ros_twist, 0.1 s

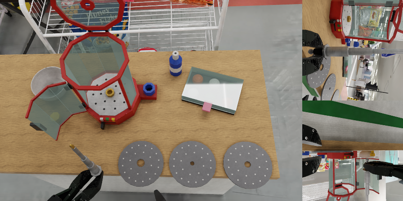R 250 -149 1, 88 48 0, 0 0 100, 23. L 303 20 55, 76 -64 -11, -63 -77 13, 12. Camera 151 -204 851, 43 8 -90, 1 -100 -9

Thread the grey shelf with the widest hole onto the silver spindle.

right_twist: {linear: {x: 0.000, y: 0.000, z: 0.000}, angular: {x: 0.00, y: 0.00, z: 0.00}}
right_gripper: {position: 0.024}
left_twist: {linear: {x: 0.033, y: -0.127, z: -0.004}, angular: {x: 0.17, y: -0.32, z: -0.49}}
left_gripper: {position: 0.000}
